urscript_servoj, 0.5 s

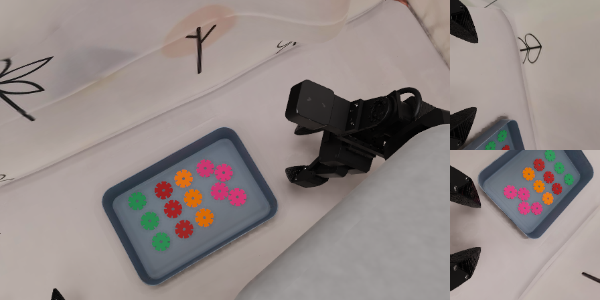R joints 6 -27 37 -143 54 89 70, 287 -123 87, 28 33 -90, 77 -64 0, 60. L joints 54 8 29 -136 11 24 -32, 267 340 97, 78 -22 -58, -28 -96 0, 92. Camera 156 62 880, 22 -10 -97, -43 -90 0
servoj([0.1053, -0.4669, 0.6433, -2.4927, 0.9347, 1.5601, 1.2259]) # right
rq_move(91) # right
servoj([0.9467, 0.1325, 0.5071, -2.3650, 0.1872, 0.4136, -0.5533]) # left
rq_move(0) # left

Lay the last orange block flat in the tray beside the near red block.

halt
